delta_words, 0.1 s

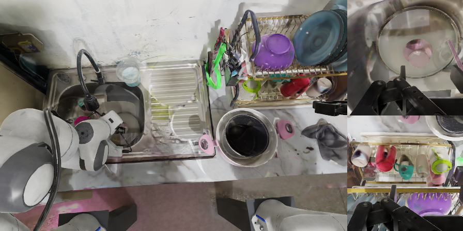R 442 560 215, -3 89 46, -100 0 -6, 87. L -279 982 247, 3 96 28, -100 1 6, 66. Camera 1101, 0 95 31, 100 0 0

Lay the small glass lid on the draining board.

L right 5 down 35 away 19 tipaway 1 ccw 1 open 1
